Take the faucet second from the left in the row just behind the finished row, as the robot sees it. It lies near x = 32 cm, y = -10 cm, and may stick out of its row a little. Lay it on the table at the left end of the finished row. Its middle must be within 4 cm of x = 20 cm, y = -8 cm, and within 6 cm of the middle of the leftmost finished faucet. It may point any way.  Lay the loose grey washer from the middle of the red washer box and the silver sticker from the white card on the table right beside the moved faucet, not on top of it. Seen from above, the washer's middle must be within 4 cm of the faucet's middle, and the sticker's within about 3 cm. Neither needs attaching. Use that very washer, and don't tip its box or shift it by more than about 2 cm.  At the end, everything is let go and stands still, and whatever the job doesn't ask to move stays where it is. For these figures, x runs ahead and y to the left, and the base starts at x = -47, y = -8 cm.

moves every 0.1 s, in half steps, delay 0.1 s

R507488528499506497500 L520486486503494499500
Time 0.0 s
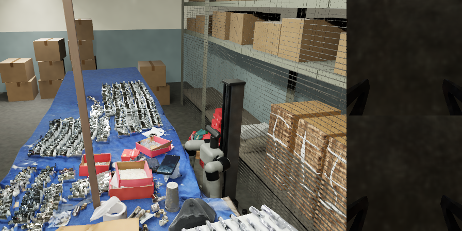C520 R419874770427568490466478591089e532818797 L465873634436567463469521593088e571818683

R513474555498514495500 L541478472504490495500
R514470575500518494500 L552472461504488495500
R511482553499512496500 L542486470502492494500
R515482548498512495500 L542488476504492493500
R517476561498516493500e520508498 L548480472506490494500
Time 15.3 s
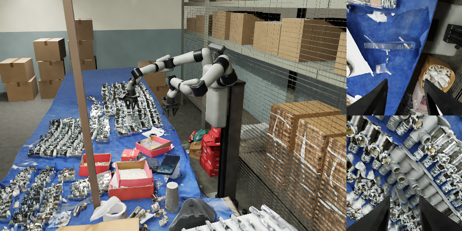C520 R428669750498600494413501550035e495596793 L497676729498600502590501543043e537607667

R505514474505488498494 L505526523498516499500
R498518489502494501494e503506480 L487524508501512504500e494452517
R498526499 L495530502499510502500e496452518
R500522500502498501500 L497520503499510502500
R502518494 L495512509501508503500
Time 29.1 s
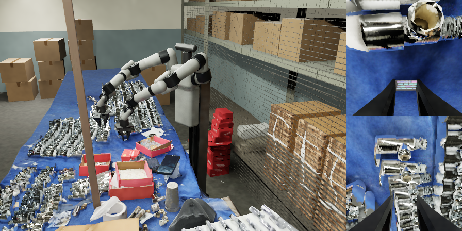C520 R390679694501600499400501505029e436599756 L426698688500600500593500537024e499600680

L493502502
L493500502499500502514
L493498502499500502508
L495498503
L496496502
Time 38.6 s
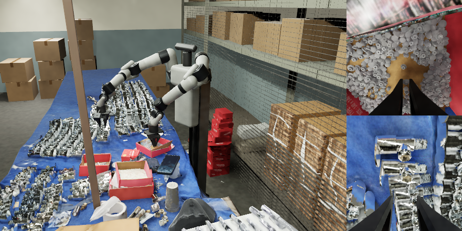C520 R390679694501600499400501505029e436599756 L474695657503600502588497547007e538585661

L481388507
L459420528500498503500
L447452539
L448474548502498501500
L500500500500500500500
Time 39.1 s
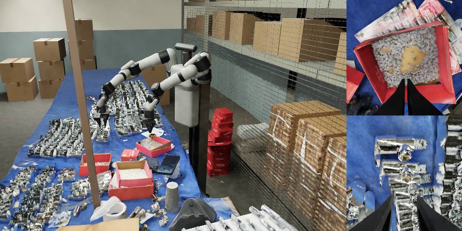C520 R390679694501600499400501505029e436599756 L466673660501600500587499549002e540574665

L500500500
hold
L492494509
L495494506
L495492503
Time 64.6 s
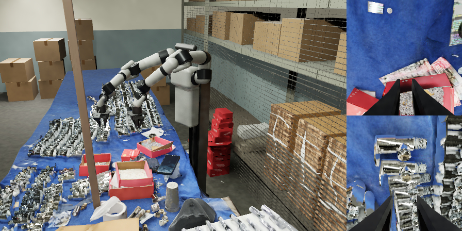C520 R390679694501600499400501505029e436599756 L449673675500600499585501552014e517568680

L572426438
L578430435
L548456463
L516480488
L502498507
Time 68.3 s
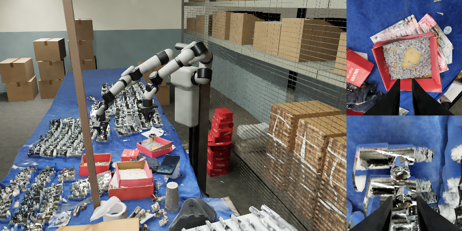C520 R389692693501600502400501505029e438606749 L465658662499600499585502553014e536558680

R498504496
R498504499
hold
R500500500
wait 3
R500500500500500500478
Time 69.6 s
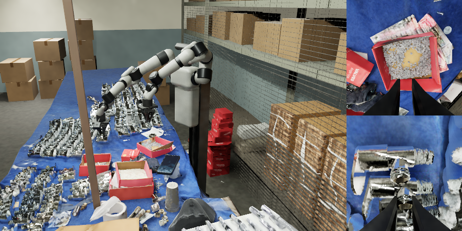C520 R389692693501600501400501504017e438606750 L465658662499600499585502553014e536558680

R494438510
R494418510
R509414505499496502490
R526420504502490501490
R550452504503482500490
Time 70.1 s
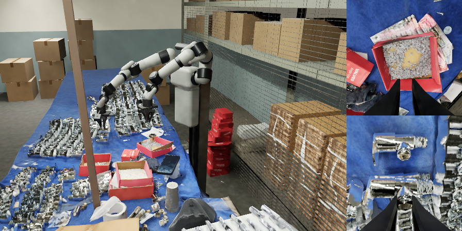C520 R391678695500600502400500502017e436598755 L465658662499600499585502553014e536558680

R562474501503478500490
R543490503503486500490
R540498503503486500490
R551500502503482503490
R545500500502486501490
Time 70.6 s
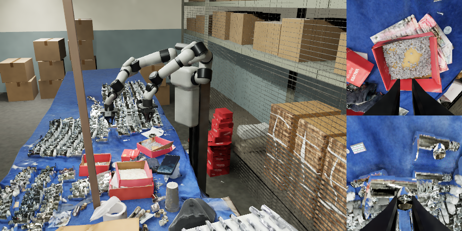C520 R404675695500600504401501485017e435594761 L465658662499600499585502553014e536558680

R547504498502484501490
R551508502503480503490
R546508503504484501490e505488497
R537512497503488500490e505492491
R532512491500488503490
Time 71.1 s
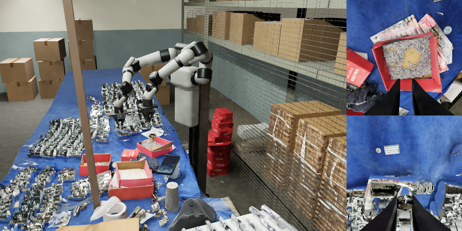C520 R417679695500600507405502470017e435594762 L465658662499600499585502553014e536558680

R541516493502486501490
R534510495501490498490
R514516499
R504520498
R501520498
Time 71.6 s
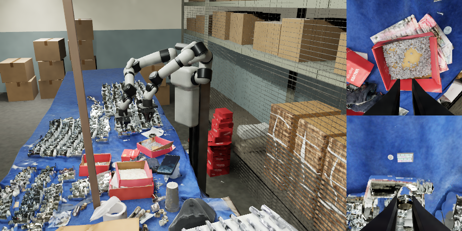C520 R423683694498600508407501463017e435595761 L465658662499600499585502553014e536558680

R504518498
R503514497
R501512496499498502490e504496493
R500510497e504496493
R503508497
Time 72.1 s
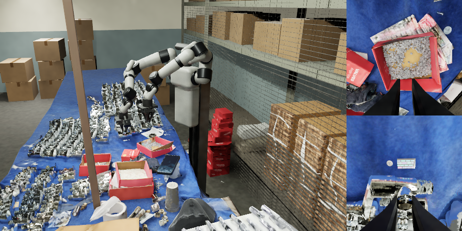C520 R423688694498600507407501463017e435598760 L465658662499600499585502553014e536558680

R501504496
R501500496
R501496496
R500496494
R498496496
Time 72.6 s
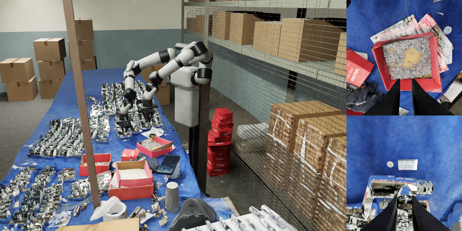C520 R424689694498600508407501462017e435598760 L465658662499600499585502553014e536558680

R500496497
R501496498
hold
R499504502
R497510503
R497510503
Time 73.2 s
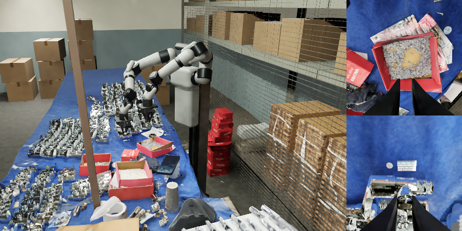C520 R424690694498600507407500462016e435598760 L465658662499600499585502553014e536558680

R497508503
R499506502
R499506502
R499506502
R500506500
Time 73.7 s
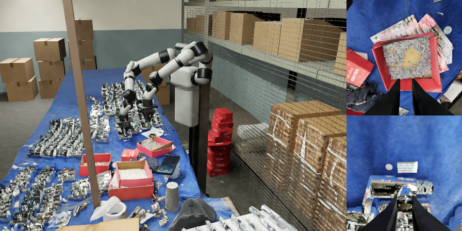C520 R424691694498600507407501463016e435600760 L465658662499600499585502553014e536558680

R500504500
R500504500
R498506499
R498506499
R499508502
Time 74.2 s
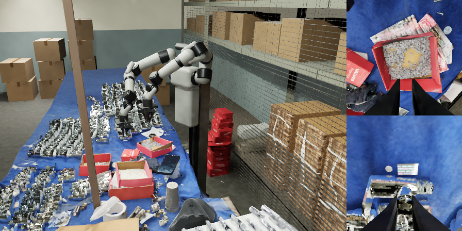C520 R424692694498600507407501463016e435600760 L465658662499600499585502553014e536558680

R500500500
hold
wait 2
R500500500500500500514
R500500500500500500514
R499500502500500500512
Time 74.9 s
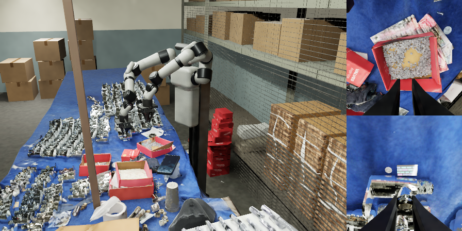C520 R424692694498600507407501463022e435600759 L465658662499600499585502553014e536558680

hold
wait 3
R502488501
R502476501
R500450500
R496430502
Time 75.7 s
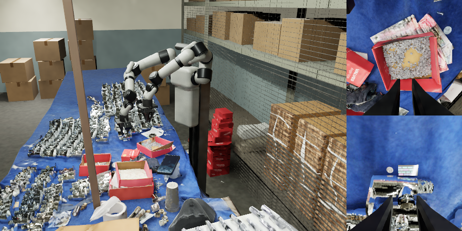C520 R424691694498600507408501462029e435599760 L465658662499600499585502553014e536558680

R496408502
R499398502
R497432500
R497472500
R502498507
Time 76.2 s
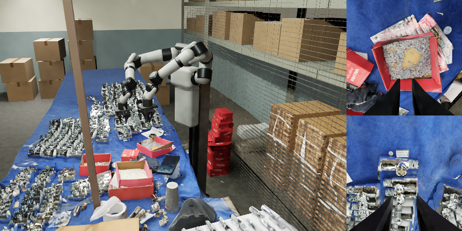C520 R423672692496600505408499462029e437587762 L465658662499600499585502553014e536558680

R503502508
R500498506
R502498504
hold
hold
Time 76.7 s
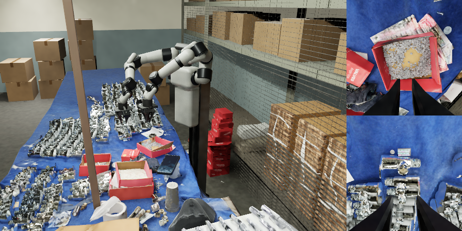C520 R423672693498600506407500463029e437587762 L465658662499600499585502553014e536558680

hold
hold
hold
hold
hold
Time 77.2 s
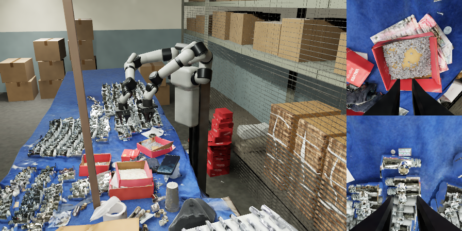C520 R423672693498600506407500463029e437587762 L465658662499600499585502553014e536558680

hold
hold
hold
hold
hold
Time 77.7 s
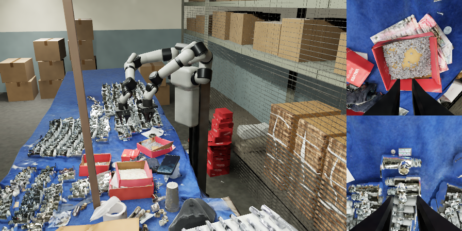C520 R423672694498600506407500463029e437587762 L465658662499600499585502553014e536558680

hold
hold
hold
hold
hold
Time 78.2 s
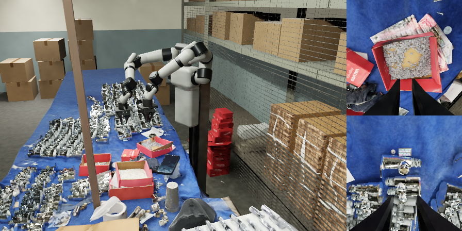C520 R423672694498600506407500463029e437587762 L465658662499600499585502553014e536558680

done
